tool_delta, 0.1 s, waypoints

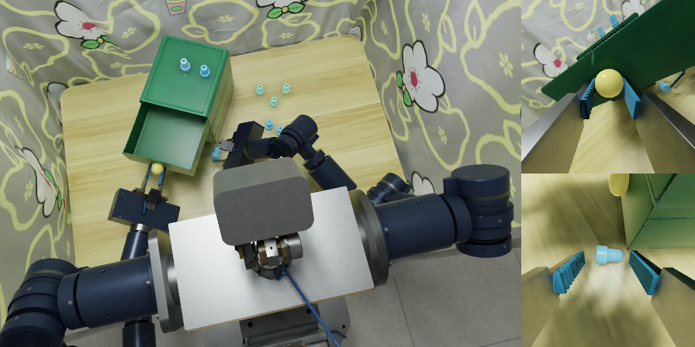R -124 1186 380, -61 77 20, 30 -1 95, 55. L -276 1037 284, 12 19 98, 83 52 -20, 31. Camera 1227, 0 97 26, 100 0 0

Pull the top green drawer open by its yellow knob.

R499501503500500500499 L500501500500500499469
